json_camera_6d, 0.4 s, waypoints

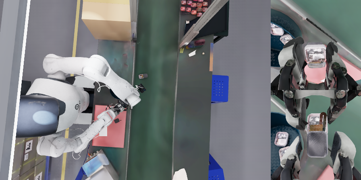R -61 93 1164, 68 -51 52, 62 78 -3, 55. L -23 63 1164, 0 5 100, 62 79 -4, 37. Camera 1281, 0 -5 -100
{"right": {"position": [-0.061, 0.093, 1.164], "rotation": [0.395, -0.348, -0.851, 0.620, 0.784, -0.033], "gripper": 0.055}, "left": {"position": [-0.023, 0.063, 1.164], "rotation": [0.788, -0.615, 0.032, 0.616, 0.787, -0.036], "gripper": 0.037}}

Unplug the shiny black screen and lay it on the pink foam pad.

{"right": {"position": [-0.061, 0.093, 1.164], "rotation": [0.394, -0.347, -0.851, 0.620, 0.784, -0.033], "gripper": 0.015}, "left": {"position": [-0.023, 0.063, 1.164], "rotation": [0.788, -0.615, 0.034, 0.616, 0.787, -0.037], "gripper": 0.000}}
